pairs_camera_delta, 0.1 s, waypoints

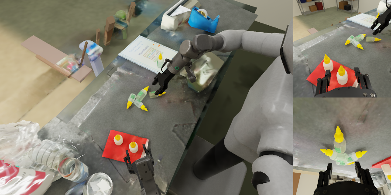R 45 -46 836, -49 54 69, 17 83 -53, 53. L -37 192 625, -32 -59 74, 94 -28 18, 56. Camera 761, 0 -54 -84

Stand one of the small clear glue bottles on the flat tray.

R: position x=+0 y=-1 z=+1 rotation rx=+0.4 ry=+0.0 rz=-0.2 grip=-1 | L: position x=+0 y=+0 z=+0 rotation rx=+0.0 ry=+0.1 rz=+0.1 grip=+1
